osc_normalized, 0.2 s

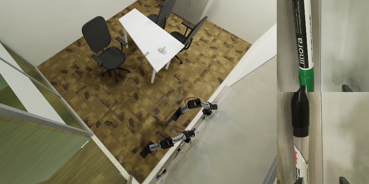R 267 78 76, 43 1 -90, 90 0 43, 28. L 275 526 66, 43 -4 -90, 90 2 43, 28. Camera -92 -374 1735, -27 29 -92, 72 69 0

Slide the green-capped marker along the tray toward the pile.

[0.000, 0.000, 0.000, 0.003, -0.007, -0.003, 0.42, 0.002, 0.001, -0.002, -0.002, -0.002, -0.003, 0.42]
